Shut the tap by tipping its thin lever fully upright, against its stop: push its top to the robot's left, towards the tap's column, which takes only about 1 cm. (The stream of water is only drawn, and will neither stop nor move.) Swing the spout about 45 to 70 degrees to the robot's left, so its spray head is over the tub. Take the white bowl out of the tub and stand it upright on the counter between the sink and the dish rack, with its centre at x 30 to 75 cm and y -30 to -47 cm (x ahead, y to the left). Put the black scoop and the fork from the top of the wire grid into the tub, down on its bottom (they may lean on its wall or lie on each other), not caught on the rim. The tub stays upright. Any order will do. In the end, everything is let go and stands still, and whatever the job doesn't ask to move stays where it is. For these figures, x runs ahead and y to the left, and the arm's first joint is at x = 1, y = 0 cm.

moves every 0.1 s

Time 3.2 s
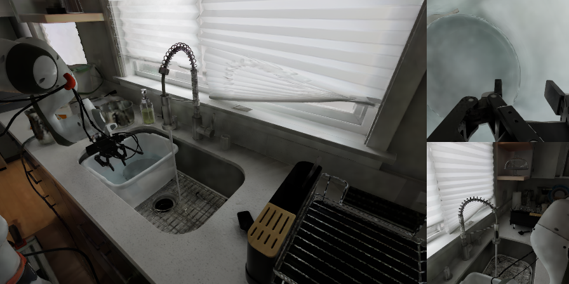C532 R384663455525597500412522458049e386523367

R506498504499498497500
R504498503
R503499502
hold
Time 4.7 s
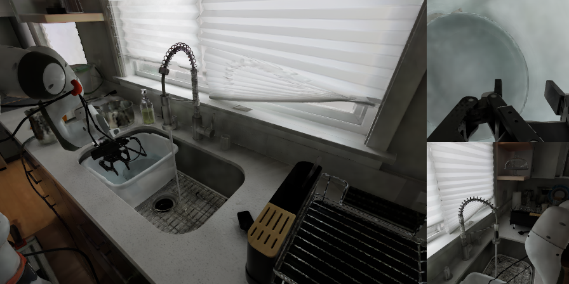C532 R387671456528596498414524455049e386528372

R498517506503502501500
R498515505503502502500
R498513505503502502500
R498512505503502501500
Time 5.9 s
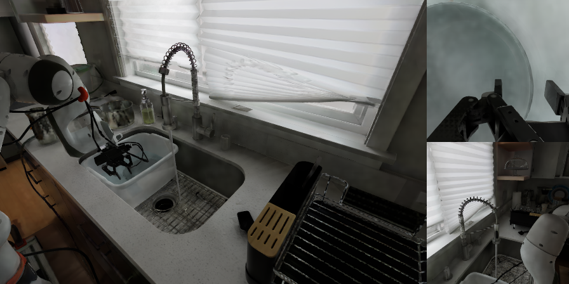C532 R388678457527596499414524456049e387533376

R498501500
hold
hold
hold
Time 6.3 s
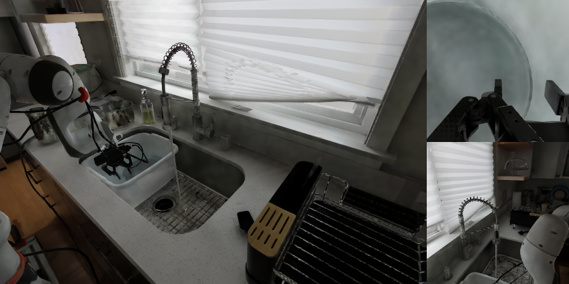C532 R387679458527596500413524457049e387533376

R501500498
R501500498
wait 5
R500499500500500500460
R500499500500500500460
R500499500500500500460
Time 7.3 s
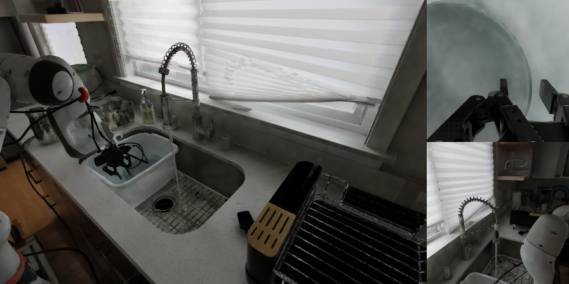C532 R387679457527596500413524457034e387533376

R500499500500500500463
R500499500500500500471
R500499500500500500480
R500499500500500500489
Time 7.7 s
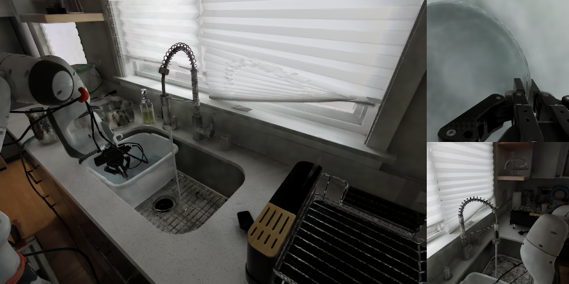C532 R387679457527596500413524457006e387533376

R500499500500500500495
R500499499500500500495
R500499499500500500495
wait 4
R499477497501500496495
R499454495503500493495
R501433490503500493496
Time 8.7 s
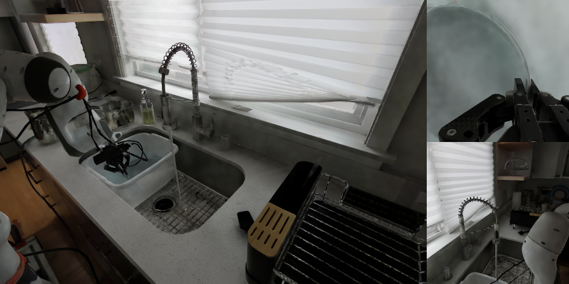C532 R388674458528596502414526457005e386530373

R502419484502501493496
R507410479501502493496
R506430481500502495496
R508431478499502497496
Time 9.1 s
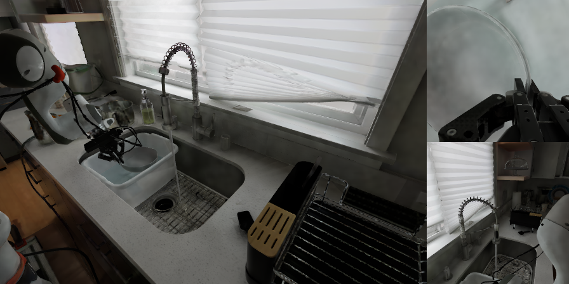C532 R389654455534594505415533459005e383518361

R511432474
R514427472498502499496
R522424467
R527424462500501498496
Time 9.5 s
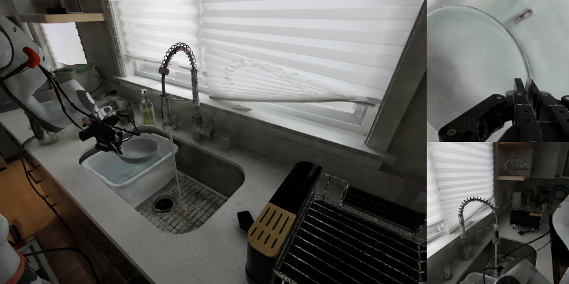C532 R394637449535593503415534460005e380510348

R535431455
R540438451500501499496
R540451453
R537461457
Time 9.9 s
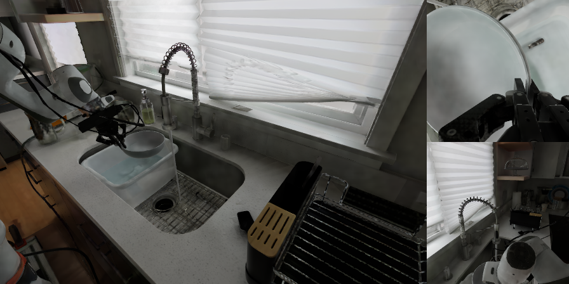C532 R407622436538593503415536462005e376503331

R533468462500500500496
R521476474
R521478478
R523479478
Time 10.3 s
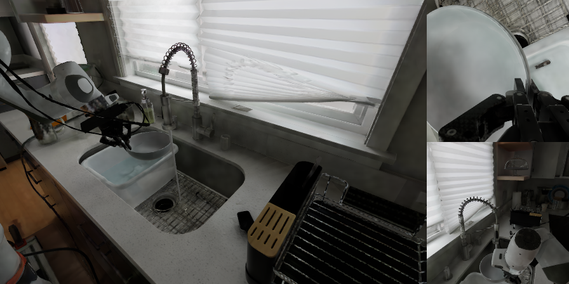C532 R416618426539592501415537462005e374502322

R529478476
R523479483503499501496
R524480483503499501496
R526480482503498501496
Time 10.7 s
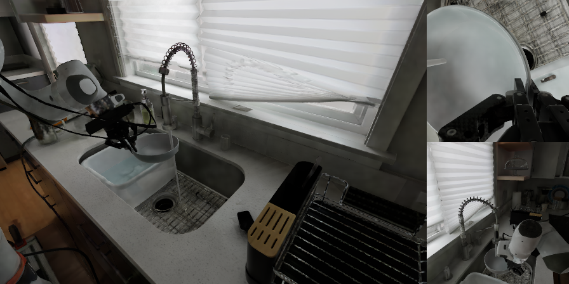C532 R425616419539592501415537462005e372501316

R531481479503498501496
R525482485503498501496
R527482485503498501496
R529482485503498500496
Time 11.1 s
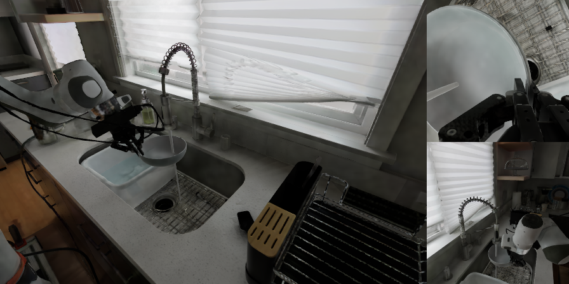C532 R433614412539592501415536462005e371501312

R535481483503498500496
R529482488503498500496
R532482487503498499496
R534483487503498499496
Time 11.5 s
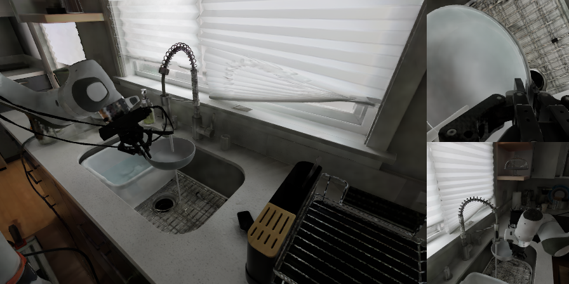C532 R442613405538592501414536463005e371501309

R540483485503498498496
R533483490503498498496
R536484490503497498496
R539484491503497498496
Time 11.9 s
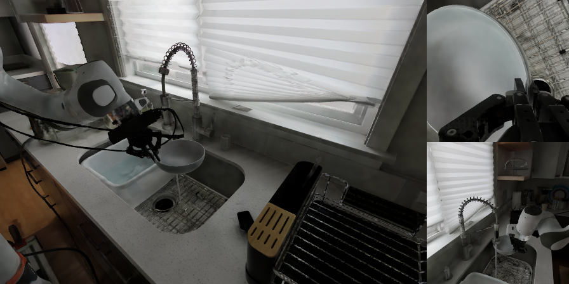C532 R451612400538592501414536464005e372501308

R545484489503497498496
R538485493502498498496
R541487495502498498496
R545488498501497498496
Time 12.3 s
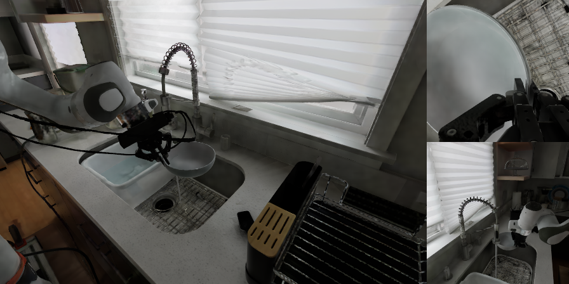C532 R460612394538592502414536464005e373501307

R552489498501497498496
R546490501501498498496
R550492504501498498496
R553493506501498498496
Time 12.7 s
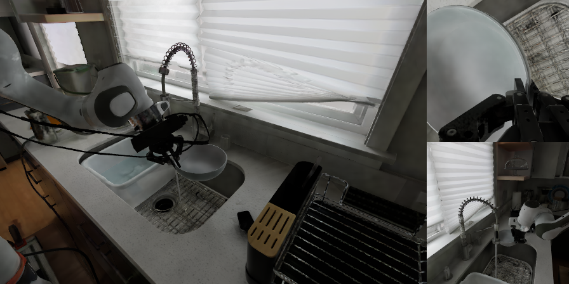C532 R471612390538592503414536464005e376501310

R558494507501498498496
R550493508
R551494509
R553495510
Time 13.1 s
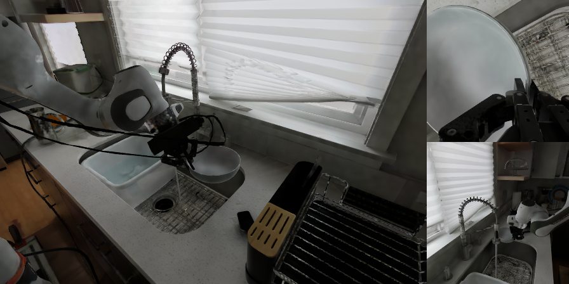C532 R482613389539592502415537463005e382501315

R558496510
R550495511
R552495511
R554496513
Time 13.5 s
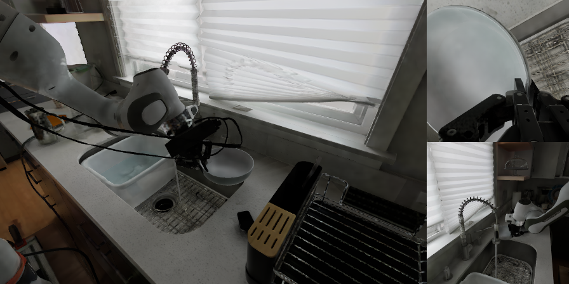C532 R493615388539592502415537463005e388503321

R560496513
R551495512
R554496513502499498496
R555497514502499497496
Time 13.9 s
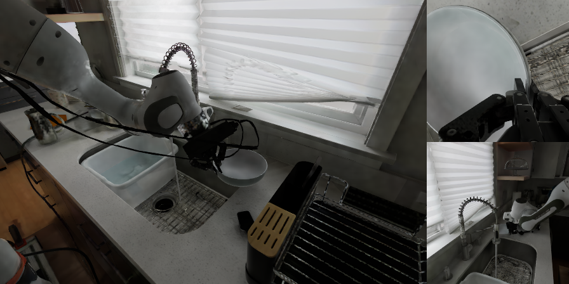C532 R505616388538592502414537463005e394505327

R558496515502499497496
R551496514502499497496
R548496515502499497496
R543495515502498497496
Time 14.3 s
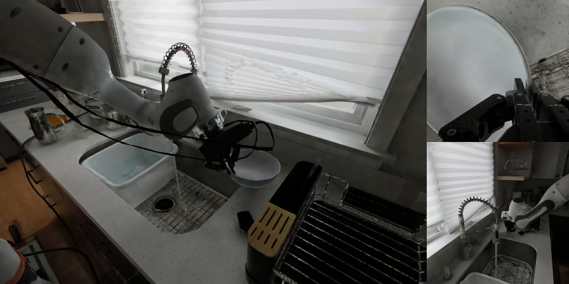C532 R515618388540592502415538464005e400508332

R540494515502498498496
R537493515503498498496
R533492515503499498496
R529492515503499498496
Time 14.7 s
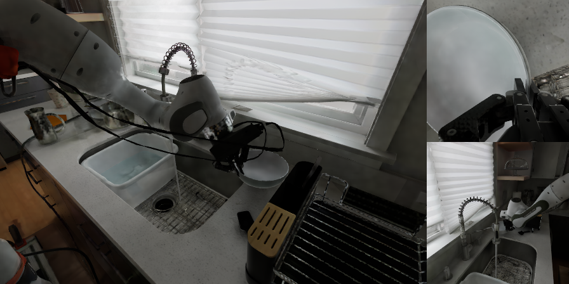C532 R522619388540592502415538464005e404511335

R526492516502498498496
R524492516502498498496
R523492515502498498496
R522492515503498499496
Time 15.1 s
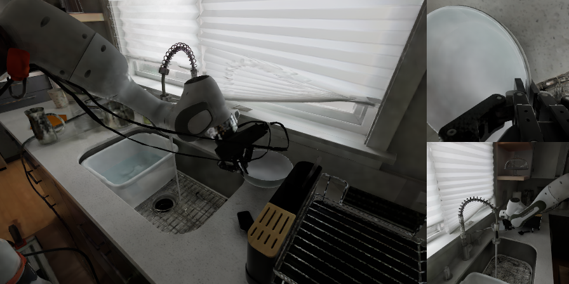C532 R526619389541591502415539464004e406512337

R520492514503498499496
R517491514503498499496
R514491514502498499496
R512491514502498499496
